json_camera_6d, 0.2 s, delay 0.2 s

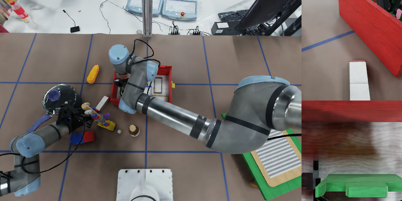R -126 -72 831, -1 34 94, 100 5 -1, 41. L -318 62 763, 35 -32 88, 86 48 -17, 41. Camera 788, 1 -36 -93
{"right": {"position": [-0.126, -0.072, 0.831], "rotation": [0.048, -0.938, 0.344, 0.999, 0.048, -0.008], "gripper": 0.041}, "left": {"position": [-0.318, 0.062, 0.763], "rotation": [0.370, -0.819, -0.440, 0.862, 0.479, -0.167], "gripper": 0.041}}

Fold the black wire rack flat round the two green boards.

{"right": {"position": [-0.127, -0.071, 0.834], "rotation": [0.048, -0.938, 0.343, 0.999, 0.048, -0.008], "gripper": 0.001}, "left": {"position": [-0.318, 0.062, 0.763], "rotation": [0.370, -0.818, -0.440, 0.862, 0.479, -0.167], "gripper": 0.041}}
